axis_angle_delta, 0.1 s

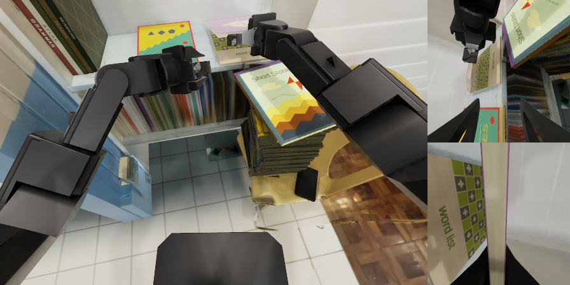R 821 -99 102, 91 22 -35, 34 6 94, 12. L 637 52 113, 65 -65 -39, -60 -12 -79, 50. Base. Camera 220 23 445, 50 0 -87, -1 -100 -1

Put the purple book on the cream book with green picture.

right position: 0.4 0.0 0.0; gripper: 0.0
left position: 0.0 0.0 0.0; rotation: 0.72 0.19 0.67 0.2; gripper: 5.0
base: 0.0 0.0 0.0
